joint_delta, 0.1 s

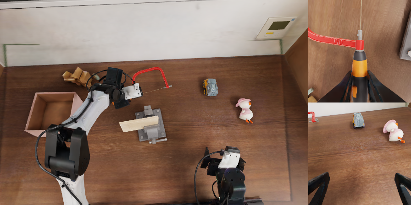R joints 1 6 8 -31 10 7, 210 -275 117, 87 -15 -48, -19 -98 -3, 100. L joints -15 125 97 -38 6 61, 493 100 70, 37 -20 -91, -91 -27 -31, 24. Camera 73 -21 868, 44 -1 -90, -5 -100 -1

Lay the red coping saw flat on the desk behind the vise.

L489537511517494506476
